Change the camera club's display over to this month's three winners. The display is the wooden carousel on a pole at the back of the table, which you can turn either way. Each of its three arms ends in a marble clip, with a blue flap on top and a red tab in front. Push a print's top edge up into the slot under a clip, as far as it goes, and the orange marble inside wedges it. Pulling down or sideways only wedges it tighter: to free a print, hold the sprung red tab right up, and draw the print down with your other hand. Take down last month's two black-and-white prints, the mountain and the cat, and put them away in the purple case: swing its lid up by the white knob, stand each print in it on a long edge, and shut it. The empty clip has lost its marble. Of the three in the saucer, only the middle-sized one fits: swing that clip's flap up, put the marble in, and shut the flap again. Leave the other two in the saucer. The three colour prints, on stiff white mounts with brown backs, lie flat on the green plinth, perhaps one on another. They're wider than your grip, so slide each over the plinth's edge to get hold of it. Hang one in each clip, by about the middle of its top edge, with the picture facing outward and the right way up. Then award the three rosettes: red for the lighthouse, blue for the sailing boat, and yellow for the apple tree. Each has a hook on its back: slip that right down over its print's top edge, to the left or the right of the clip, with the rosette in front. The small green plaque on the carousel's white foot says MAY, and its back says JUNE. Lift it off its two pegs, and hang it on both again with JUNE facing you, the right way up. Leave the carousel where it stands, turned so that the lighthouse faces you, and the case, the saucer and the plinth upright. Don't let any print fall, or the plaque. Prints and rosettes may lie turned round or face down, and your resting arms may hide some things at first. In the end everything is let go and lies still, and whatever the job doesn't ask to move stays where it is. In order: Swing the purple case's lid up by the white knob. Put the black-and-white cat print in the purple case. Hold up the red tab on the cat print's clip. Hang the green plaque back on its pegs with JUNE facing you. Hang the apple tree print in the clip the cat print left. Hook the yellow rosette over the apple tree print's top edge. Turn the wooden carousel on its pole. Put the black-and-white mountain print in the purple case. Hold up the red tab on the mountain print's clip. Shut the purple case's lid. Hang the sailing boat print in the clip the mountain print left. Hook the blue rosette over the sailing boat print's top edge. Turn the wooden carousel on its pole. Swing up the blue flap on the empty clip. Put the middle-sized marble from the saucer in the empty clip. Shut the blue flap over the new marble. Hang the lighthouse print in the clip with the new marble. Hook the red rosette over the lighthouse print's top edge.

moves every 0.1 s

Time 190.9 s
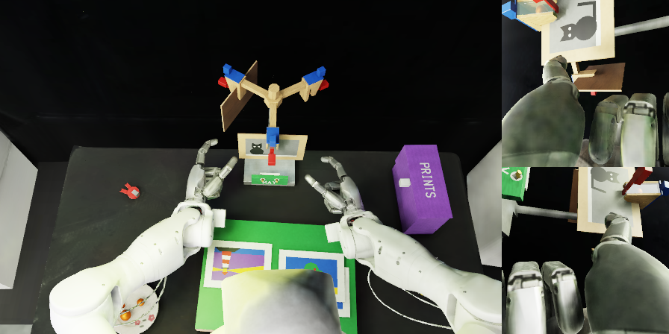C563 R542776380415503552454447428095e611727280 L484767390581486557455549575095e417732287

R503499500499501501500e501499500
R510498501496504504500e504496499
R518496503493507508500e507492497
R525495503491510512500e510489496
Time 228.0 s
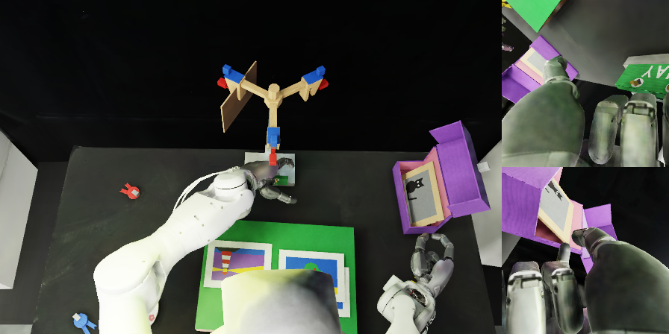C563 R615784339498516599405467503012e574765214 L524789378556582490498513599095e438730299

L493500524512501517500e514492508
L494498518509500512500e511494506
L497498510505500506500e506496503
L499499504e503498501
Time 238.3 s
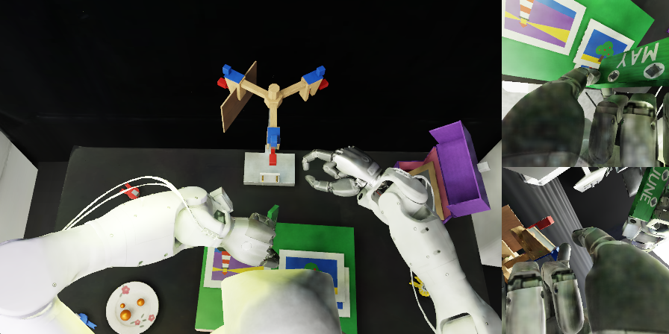C563 R533740363413549499518530406012e610740269 L507749320533590529590478463008e413670287

R517500487496486484500e518467513
R520500490496489487500e514473509
R517499493497493491500e510480505
R510499496498497495500e506489502
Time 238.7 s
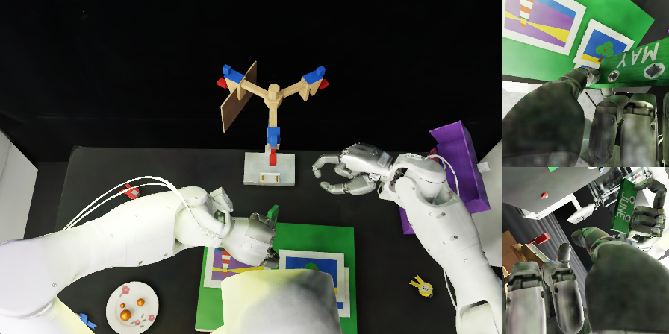C563 R540741359424563484536520409012e615730273 L507749320533590529590478463008e413670287

R504499498e502497500
hold
hold
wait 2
R497499500500499500500e499499502
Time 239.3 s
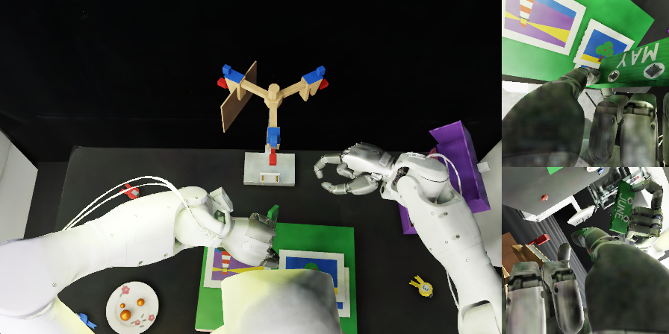C563 R540740359424563483536519409012e616729273 L507749320533590529590478463008e413670287

R490496499501497499500e497496506
R480490496503494498500e495493512
R471486494504491497500e493489517
R464484492505489495500e491483521
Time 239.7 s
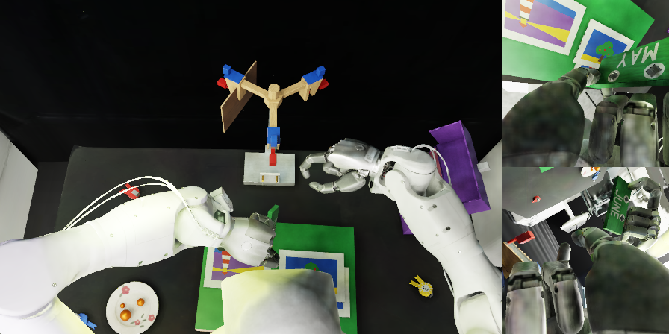C563 R531736357429567478547522414012e613725279 L507749320533590529590478463008e413670287

R460482489507487494500e489478524
R459481486508486492500e487474525
R459482483508485490500e485468525
R462486481509485488500e484463524
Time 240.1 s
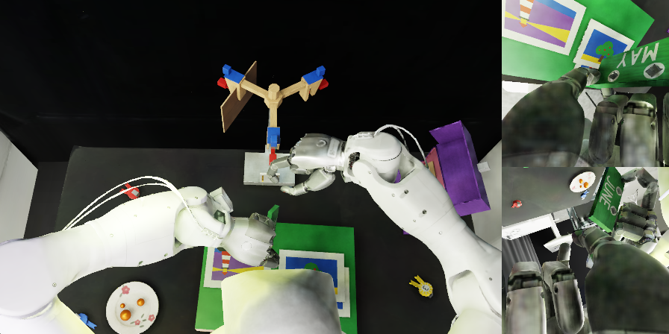C563 R513729350445579473567523429012e608712289 L507749320533590529590478463008e413670287

R467488481510485485500e483458521
R474491482510486483500e482454518
R482495485510488482500e483452512
R490498489510491482500e483451507
